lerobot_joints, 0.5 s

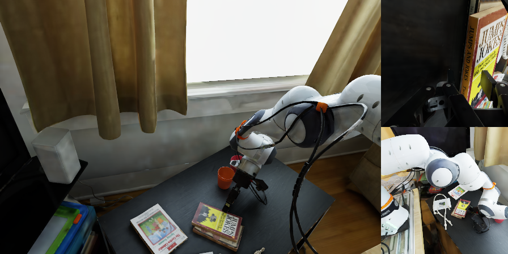R joints -4 90 -6 -66 49 109 -84, 481 68 31, -40 67 -63, -47 44 77, 39. Camera 22 456 872, 73 -32 -60, -36 -93 6
{"j1.pos": -3.5, "j2.pos": 90.1, "j3.pos": -6.2, "j4.pos": -66.1, "j5.pos": 49.2, "j6.pos": 108.8, "j7.pos": -84.0, "grip.pos": 45}

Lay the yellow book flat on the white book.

{"j1.pos": -1.9, "j2.pos": 88.6, "j3.pos": -5.6, "j4.pos": -70.5, "j5.pos": 49.9, "j6.pos": 111.2, "j7.pos": -85.7, "grip.pos": 44}
